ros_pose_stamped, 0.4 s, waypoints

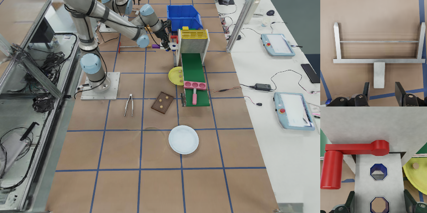R 500 -123 153, 49 -1 -87, -2 -100 0, 69. L 213 560 94, -2 -14 -99, 98 -18 1, 41. Camera 427 -1124 998, 0 50 -87, 100 -1 -1
right_pose: {position: {x: 0.4996, y: -0.1233, z: 0.1531}, orientation: {x: 0.967, y: -0.008, z: 0.253, w: 0.003}}
right_gripper: {position: 0.0689}
left_pose: {position: {x: 0.2130, y: 0.5597, z: 0.0938}, orientation: {x: 0.767, y: 0.637, z: -0.053, w: 0.048}}
left_gripper: {position: 0.0410}

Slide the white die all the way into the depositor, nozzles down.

right_pose: {position: {x: 0.5056, y: -0.1234, z: 0.1528}, orientation: {x: 0.967, y: -0.008, z: 0.253, w: 0.003}}
right_gripper: {position: 0.0288}
left_pose: {position: {x: 0.2130, y: 0.5597, z: 0.0937}, orientation: {x: 0.768, y: 0.637, z: -0.053, w: 0.048}}
left_gripper: {position: 0.0416}
